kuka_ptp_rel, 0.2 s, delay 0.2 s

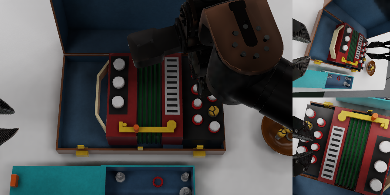R joints -61 -23 72 -89 32 45 92, 487 -83 93, -1 0 -100, 96 27 -1, 23. L joints -90 90 -111 -116 49 10 -39, 380 248 155, 23 -70 -68, -95 -32 1, 29. Camera 159 0 861, 36 2 -93, 3 -100 -1

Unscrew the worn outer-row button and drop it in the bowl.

R: PTP_REL {A1 1.13, A2 -0.95, A3 0.46, A4 -4.33, A5 3.29, A6 10.69, A7 2.29}
R: GRIP(34.4)
L: GRIP(29.7)
